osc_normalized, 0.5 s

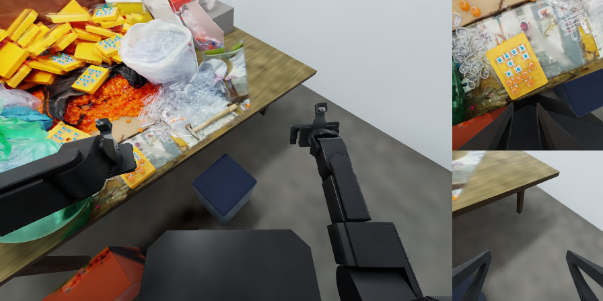R 608 -272 71, 83 -9 -55, -1 -99 14, 99. L 439 297 109, 28 7 -96, 30 -95 1, 30. Base. Camera 221 27 584, 49 -2 -87, -1 -100 2

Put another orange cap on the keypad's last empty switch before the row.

[0.000, 0.000, 0.000, 0.000, 0.000, 0.000, -0.98, 0.019, 0.011, 0.029, 0.017, -0.010, -0.013, 0.39, 0.000, 0.000, 0.000]
